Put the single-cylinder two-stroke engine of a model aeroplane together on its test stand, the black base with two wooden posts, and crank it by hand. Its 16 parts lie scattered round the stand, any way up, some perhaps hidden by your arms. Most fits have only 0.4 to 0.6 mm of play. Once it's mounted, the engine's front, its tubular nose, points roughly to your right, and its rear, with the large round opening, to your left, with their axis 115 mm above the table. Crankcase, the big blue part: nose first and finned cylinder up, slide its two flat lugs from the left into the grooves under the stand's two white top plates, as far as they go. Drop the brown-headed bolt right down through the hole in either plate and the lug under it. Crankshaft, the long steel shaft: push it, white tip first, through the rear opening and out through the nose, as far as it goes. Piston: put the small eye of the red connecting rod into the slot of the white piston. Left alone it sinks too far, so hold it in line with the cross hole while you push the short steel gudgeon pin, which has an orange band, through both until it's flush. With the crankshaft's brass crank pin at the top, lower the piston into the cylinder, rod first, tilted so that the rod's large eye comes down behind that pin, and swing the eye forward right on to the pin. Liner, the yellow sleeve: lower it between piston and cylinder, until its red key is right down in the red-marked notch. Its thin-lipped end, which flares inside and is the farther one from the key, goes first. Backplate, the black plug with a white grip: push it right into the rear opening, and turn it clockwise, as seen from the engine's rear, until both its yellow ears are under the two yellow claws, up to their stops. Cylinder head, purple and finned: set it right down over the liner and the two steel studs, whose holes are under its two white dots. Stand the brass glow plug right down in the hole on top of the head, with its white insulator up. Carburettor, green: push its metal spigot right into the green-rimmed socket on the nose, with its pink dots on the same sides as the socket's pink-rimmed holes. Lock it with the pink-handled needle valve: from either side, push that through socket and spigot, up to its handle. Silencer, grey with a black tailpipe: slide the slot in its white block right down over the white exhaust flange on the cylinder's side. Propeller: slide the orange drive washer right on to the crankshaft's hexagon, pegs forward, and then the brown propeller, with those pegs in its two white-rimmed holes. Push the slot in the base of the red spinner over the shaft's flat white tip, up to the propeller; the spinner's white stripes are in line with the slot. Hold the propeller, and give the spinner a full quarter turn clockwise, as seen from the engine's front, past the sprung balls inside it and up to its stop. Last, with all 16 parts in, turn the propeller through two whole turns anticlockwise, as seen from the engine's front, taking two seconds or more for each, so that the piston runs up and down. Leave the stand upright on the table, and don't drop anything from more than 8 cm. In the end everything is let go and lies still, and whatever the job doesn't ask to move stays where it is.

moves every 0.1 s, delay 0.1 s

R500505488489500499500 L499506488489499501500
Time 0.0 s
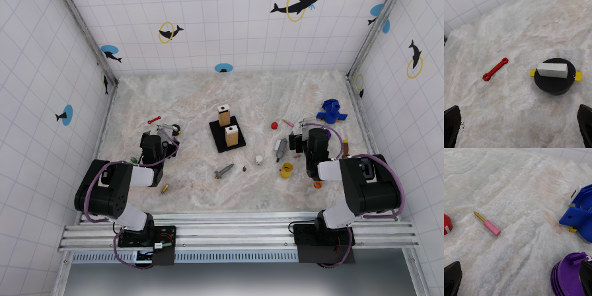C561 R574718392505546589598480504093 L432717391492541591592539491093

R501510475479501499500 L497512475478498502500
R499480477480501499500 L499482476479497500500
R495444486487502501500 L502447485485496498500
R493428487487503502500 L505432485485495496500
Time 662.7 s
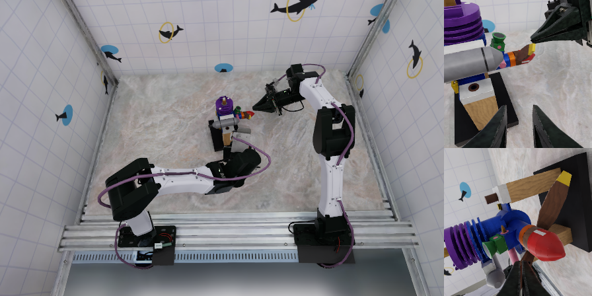C561 R522700407408539494540590483001 L511692371515529594599500484020

R494472502517495507500 L498499499
R494473502514496506500 L499502499
R494473501512497506500 L499502500
R494473502511497506500 L500502499
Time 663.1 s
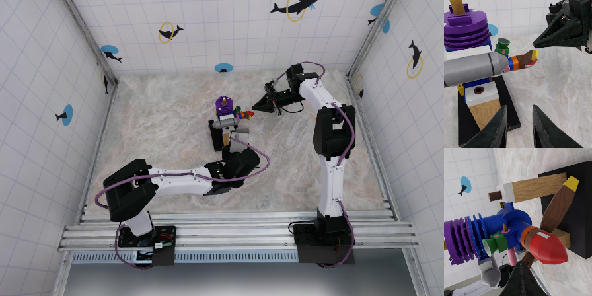C561 R522699407408538495538592492000 L510690370514528595599499485020

R495475501510498505500
R497481501507498504500
R499490502504499502500
R500497502
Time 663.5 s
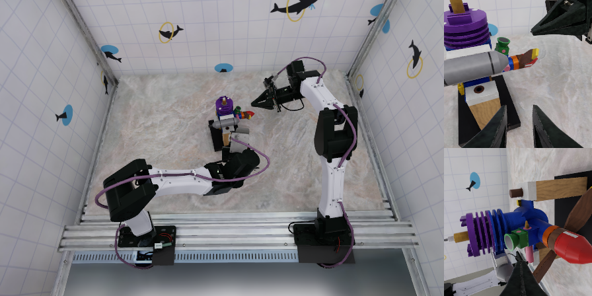C561 R520693407406534496534594500000 L510690370514528595599499485020

R500502502
R500503501
R500504501
R500504501
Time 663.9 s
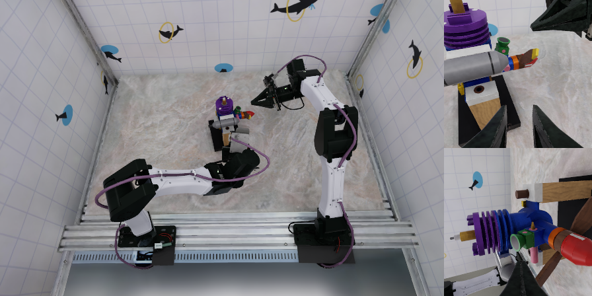C561 R520692407406533496533594502000 L510690370514528595599499485020

R500504501
R500505500
R501506500
R501507500
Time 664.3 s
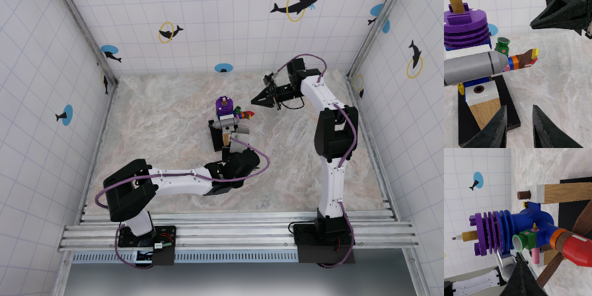C561 R520691407406533496533594503000 L510690370515528595599499485020

R501506500
R500506500
R500506500
R501506500
R501506500
R500506500
R500505500
R500503500
R500502499
hold
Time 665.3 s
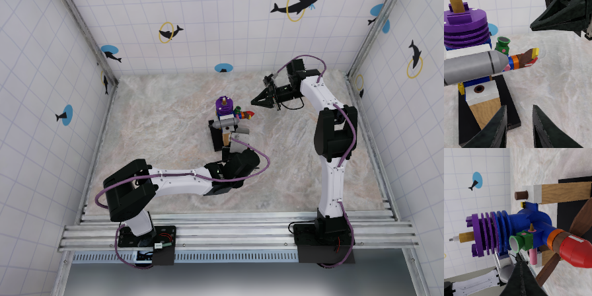C561 R520692407406533496533594502000 L510691370514528595599500485020

hold
R496503498
R491505497
R486505496
R483501497
R486492500504501500500
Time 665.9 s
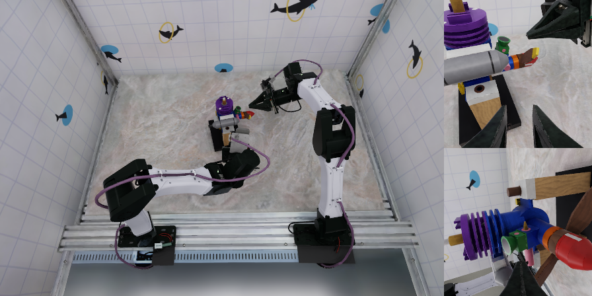C561 R517696405406534493534594496000 L510691370514528595599500485020

R490485502506501501500
R498484492507502501500
R503486480508502501500
R506490471509501501500
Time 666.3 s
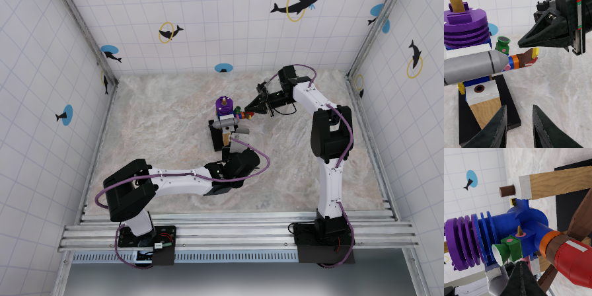C561 R514699403406534492534594492000 L510691370514528595599500485020

R505489473512501501500
R504496478513500501500
R504504482512500501500
R503512489512500501500
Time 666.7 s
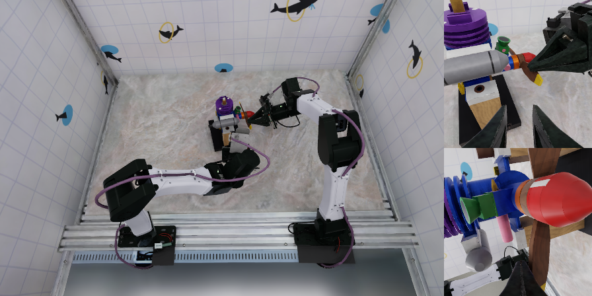C561 R517703392406534492535593490000 L510691370514528595599500485020

R502516493512500501500
R500517501513500501500
R499519507514500501500
R498522515513500501500
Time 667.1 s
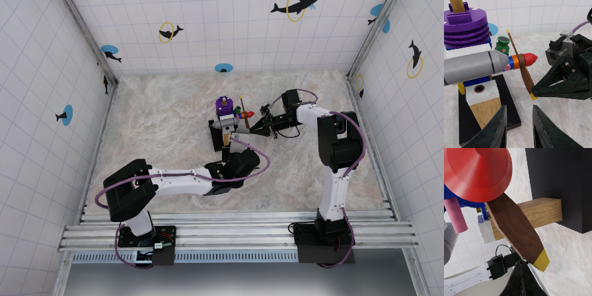C561 R517711388406534492534593491000 L510691370514528595599500485020

R497530519510500501500
R496532525507500500500
R494526531508500500500
R492513540510500501500
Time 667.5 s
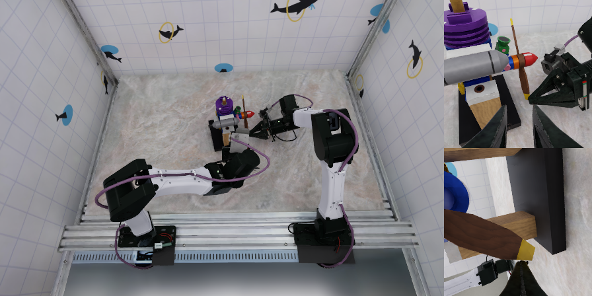C561 R517722391406534493534594492000 L510691370514528595599500485020

R492504543511500501500
R491498544509500501500
R492495542507500500500
R492489538504500500500
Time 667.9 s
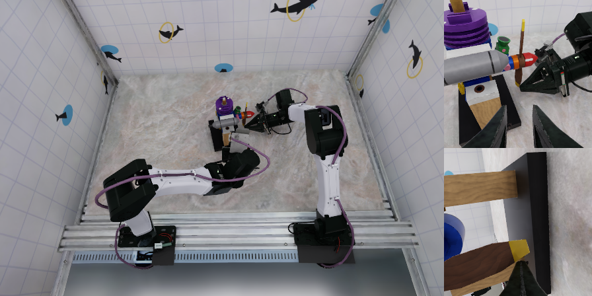C561 R514725404406533495533594499000 L510691370514528595599500485020

R493486534
R494480528
R495476524
R496472517
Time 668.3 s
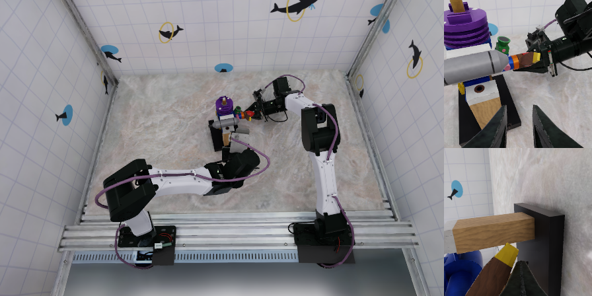C561 R512720417406533497532595503000 L510691370514528595599500485020

R497469512
R499467504497500499500
R499466499497500499500
R501467492497500499500
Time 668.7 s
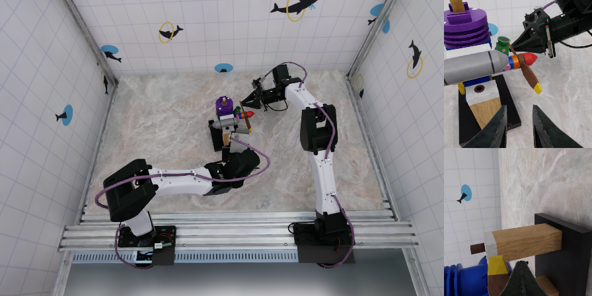C561 R511710421406533497532595503000 L510691370514528595599500485020

R502464487
R503460480
R504451475
R505448468505500500500
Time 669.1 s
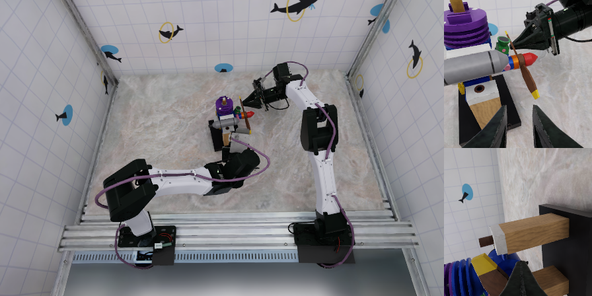C561 R512707418406534494534594496000 L510691370514528595599500485020

R506450465506500501500
R506462463506500501500
R506472463507500501500
R504478477508500501500
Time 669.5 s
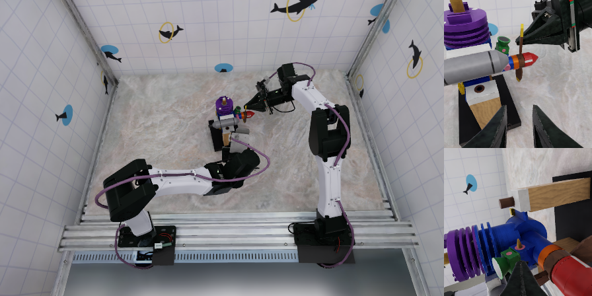C561 R514699406406534493535593493000 L510691370514528595599500485020

R503483482510500502500
R502486485511500502500
R503489482510500501500
R502483490510500502500
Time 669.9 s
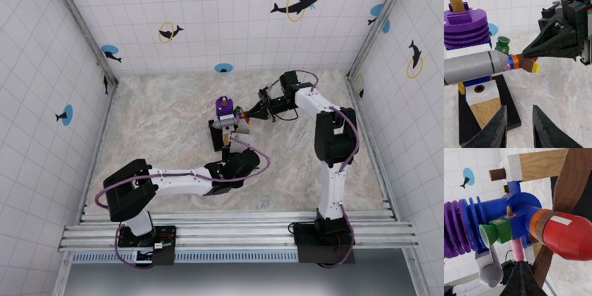C561 R516700398406535493535593491000 L510691370514528595599500485020

R501482494511500502500
R501485495511500502500
R501487493510500501500
R501487494510500501500
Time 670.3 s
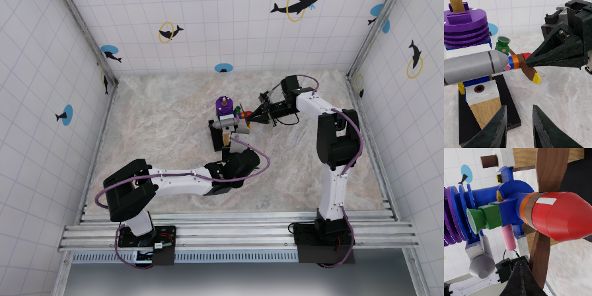C561 R516702395406535493535593491000 L510691370514528595599500485020

R501485495511500502500
R501485495511500502500
R501486495511500501500
R501484497510500501500
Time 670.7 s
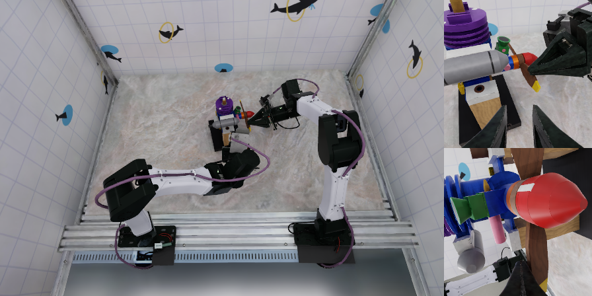C561 R517704392406534493535593492000 L510691370514528595599500485020

R500483500510500501500
R500482501510500501500
R500482501510500501500
R500482501510500501500
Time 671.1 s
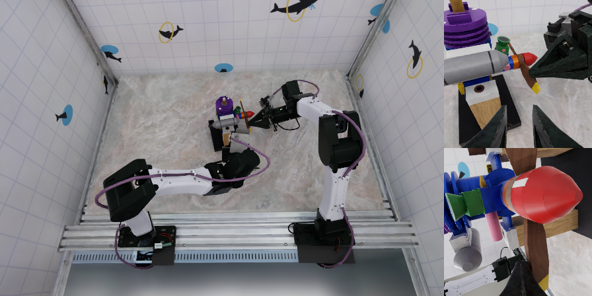C561 R517704392406534493535593492000 L510691370514528595599500485020

R500482501510500501500
R500483501509500501500
R500489501506500501500
R500497501
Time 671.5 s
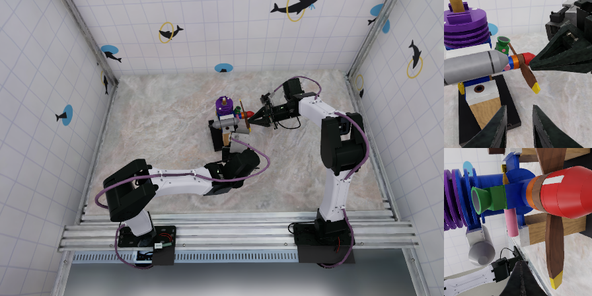C561 R517700392406534496534594499000 L510691370514528595599500485020

R500503500
R500504500
R500503500
R500502500
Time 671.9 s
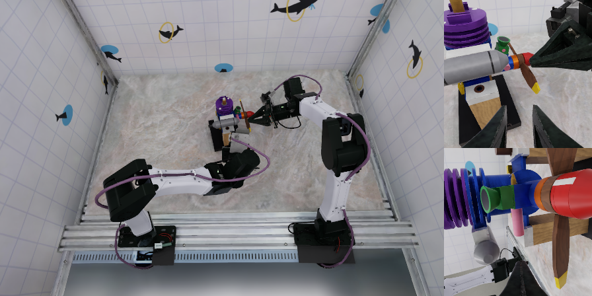C561 R517699392406534496534594501000 L510691370514528595599500485020

R500502500
R500502500
R500502500
R500502500
hold
R500502500
R500502500
R500502500
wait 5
R501513495
R502524490
R502535491
R501536496
R499534508504500501500
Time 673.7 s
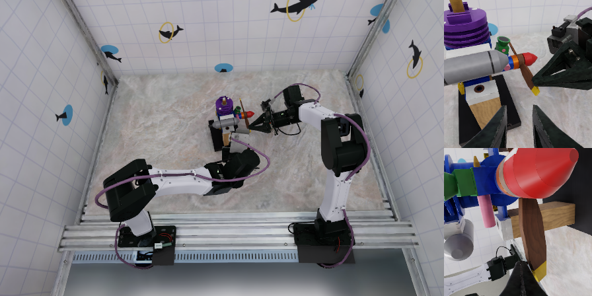C561 R517707388406534495534594497000 L510691370514528595599500485020

R498537513504500501500
R496535520504500501500
R495532524504500500500
R494523531504500501500
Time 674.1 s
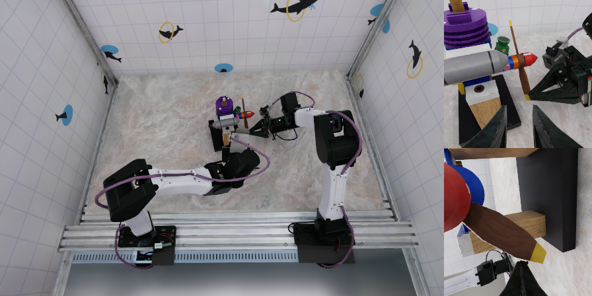C561 R517719391406534495534594496000 L510691370514528595599500485020

R492514539506500501500
R492506542506500501500
R492502542504500501500
R492496539
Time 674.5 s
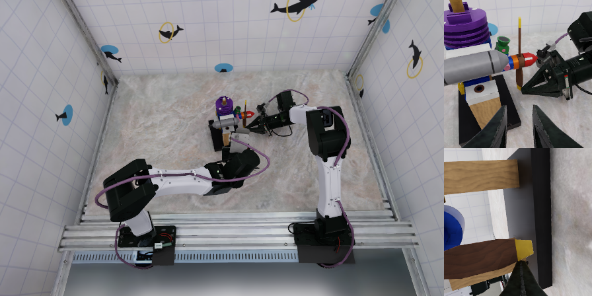C561 R515725402406534496534594500000 L510691370514528595599500485020

R493493535
R494487530497500500500
R494484526496500499500
R495478520495500499500
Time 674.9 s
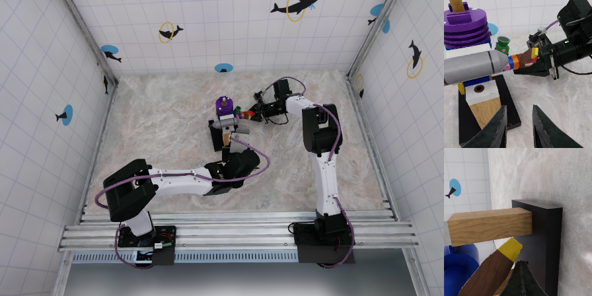C561 R512721415406533498533594505000 L510691370514528595599500485020

R496475516494500499500
R498472508493500499500
R499471503493500499500
R501472495493500499500
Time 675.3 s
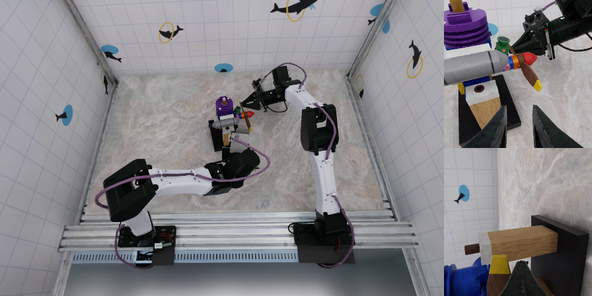C561 R511711422406533498533594506000 L510691370514528595599500485020

R501471490493500499500
R503470483494500499500
R504462478496500500500
R505454472
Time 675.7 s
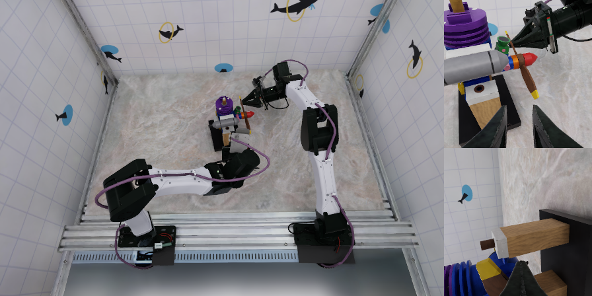C561 R511707420406534496534594499000 L510691370514528595599500485020

R506450466
R507456463503499502500
R507466462503499502500
R507479462503499502500
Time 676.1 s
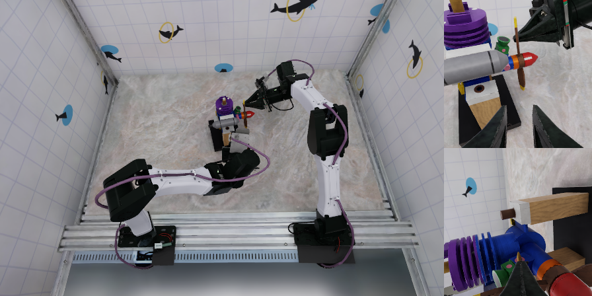C561 R513699410406535495535594497000 L510691370514528595599500485020

R507485464504500502500
R506492467506500502500
R505496471508500502500
R504502478508500503500
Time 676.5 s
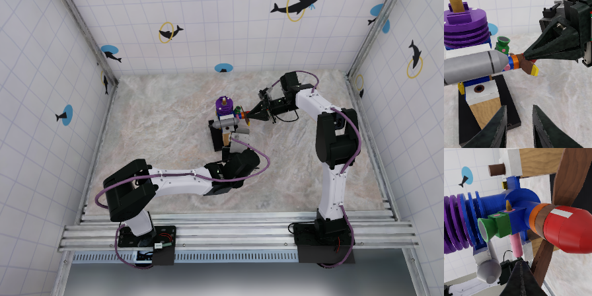C561 R516700396407536494536593493000 L510691370514528595599500485020

R504508482508500502500
R503500493508500502500
R503489500508500503500
R508478508509500503500
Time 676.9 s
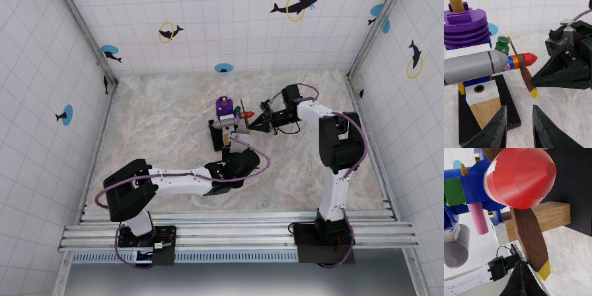C561 R517707389407536493536593493000 L510691370514528595599500485020

R514475510508500502500
R527476511507500502500
R540479512505500502500
R546487505501500502519
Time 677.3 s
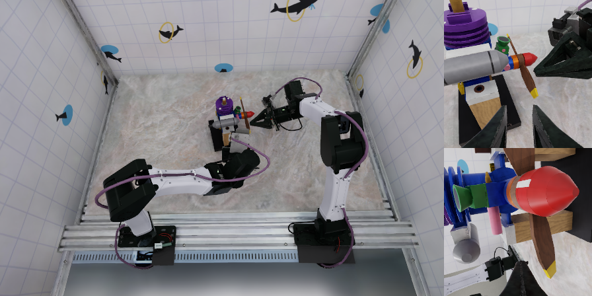C561 R521703393407536496536593501000 L510691370514528595599500485020

R542496496497499503519
R533499488495498503513
R521496487495498504500
R517492488497499504519
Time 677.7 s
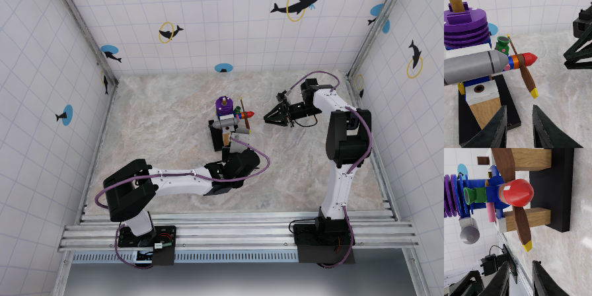C561 R533702394407537497537593503019 L510691370514528595599500485020

R515492490497500504519
R515492492497500504510
R514492493497501504500
R512493494497501504500
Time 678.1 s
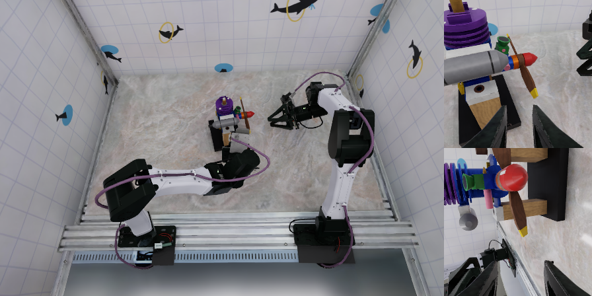C561 R537702392407537496537593504037 L510691370514528595599500485020

R512493494497501504500
R512494494496501504500
R512494495496502504500
R509494497496502504500
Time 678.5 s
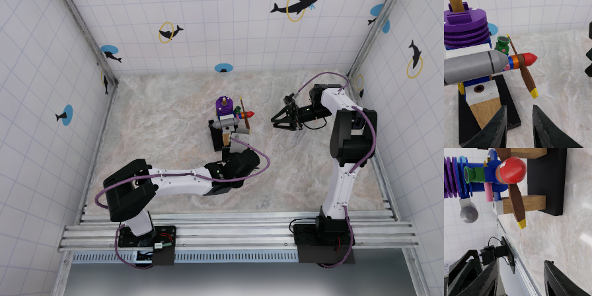C561 R540702390407537495536593505037 L510691370514528595599500485020

R506494498496502503500
R504494498496502503500
R504494499495502503500
R504494499495502503500
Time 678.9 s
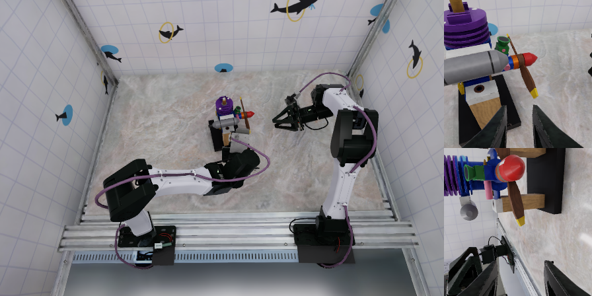C561 R541702390407536496536593505037 L510691370514528595599500485020

R504494499495502503500
R503495500496502503500
R502496500498501503500
R500497500
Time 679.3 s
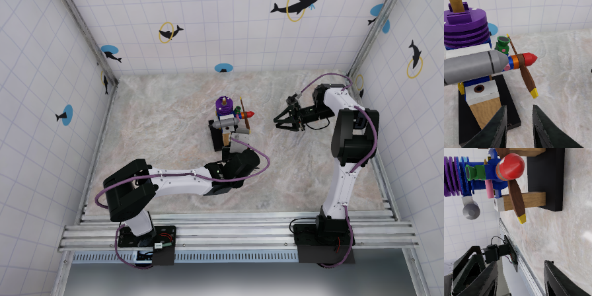C561 R542701389407535495535594501037 L510691370514528595599500485020

R500498501
hold
hold
hold
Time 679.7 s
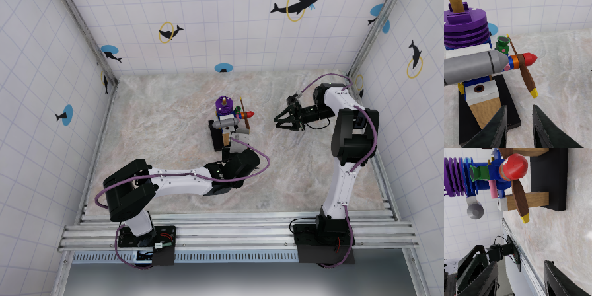C561 R542700389406534495534594501037 L510691370514528595599500485020

hold
hold
hold
hold
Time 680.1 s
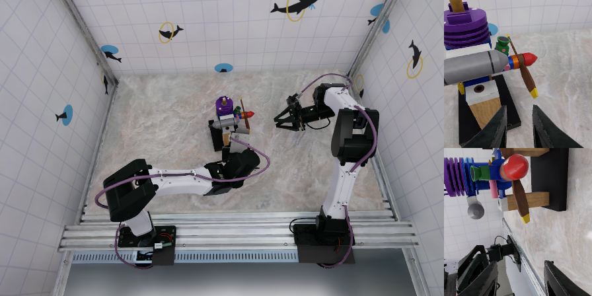C561 R542700390406533495533594501037 L510691370514528595599500485020

hold
hold
hold
hold
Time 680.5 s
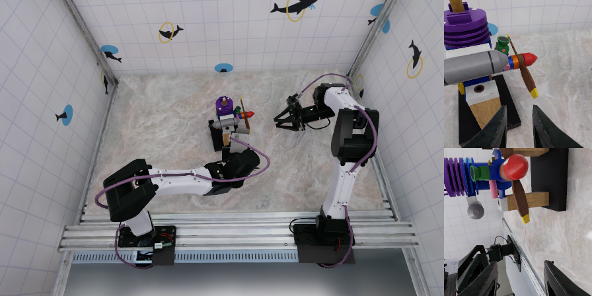C561 R542700390406533495533594501037 L510691370514528595599500485020

hold
hold
hold
hold
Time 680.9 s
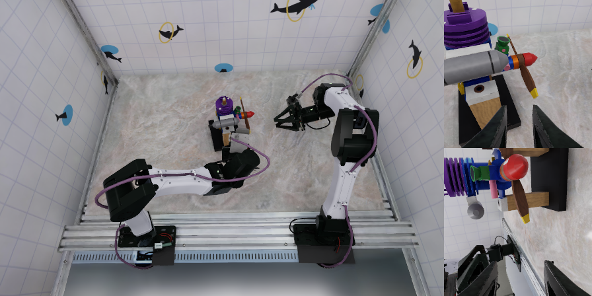C561 R542700390406533495533594501037 L510691370514528595599500485020

done
